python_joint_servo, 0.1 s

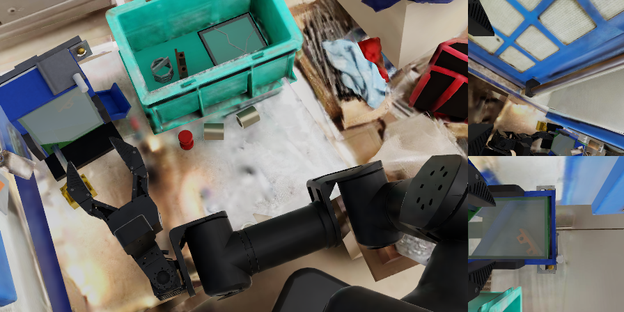R joints -15 -16 47 -96 -18 1 -74, 546 -164 152, 88 -47 -1, -47 -88 -1, 73. L joints 136 39 -171 -117 -164 69 47, 265 227 540, 56 -11 -82, -18 -98 1, 108. Camera 178 19 1032, 16 -31 -94, -88 -47 0
right.servo_j([-0.265, -0.283, 0.812, -1.668, -0.314, 0.013, -1.293])
right.gripper.move(0.073)
left.servo_j([2.366, 0.675, -2.978, -2.050, -2.864, 1.203, 0.812])
left.gripper.move(0.108)

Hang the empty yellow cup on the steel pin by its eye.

right.servo_j([-0.303, -0.199, 0.777, -1.737, -0.442, 0.182, -1.313])
right.gripper.move(0.074)
